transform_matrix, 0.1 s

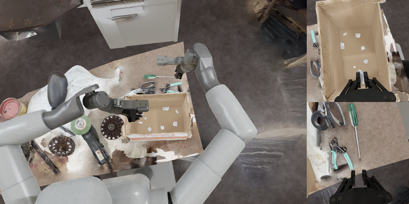R 550 -333 138, 20 21 -96, 95 -29 13, 17. L 335 -119 237, -12 -49 -86, -99 16 5, 9. Camera 170 -211 1054, 25 3 -97, -15 -99 -7
right matrix: 0.249 0.947 0.200 0.550 0.934 -0.290 0.210 -0.333 0.257 0.135 -0.957 0.138; gripper: 0.017
left matrix: -0.119 -0.985 -0.124 0.335 -0.857 0.165 -0.488 -0.119 0.501 0.048 -0.864 0.237; gripper: 0.009

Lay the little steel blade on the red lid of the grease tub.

right matrix: 0.249 0.948 0.200 0.550 0.934 -0.289 0.209 -0.333 0.256 0.135 -0.957 0.138
left matrix: -0.040 -0.997 -0.072 0.350 -0.869 0.070 -0.489 -0.079 0.493 0.043 -0.869 0.246; gripper: 0.002
